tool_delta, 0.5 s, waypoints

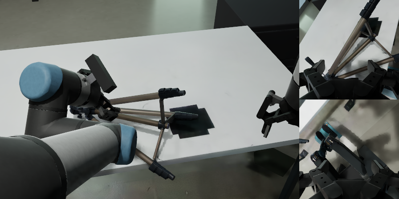R 280 490 451, -1 100 2, 84 2 -54, 85. L -112 570 689, 34 68 65, 52 44 -73, 85. Camera 804, 0 64 77, 100 0 0

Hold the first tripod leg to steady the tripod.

R500500500 L486499557523525533500
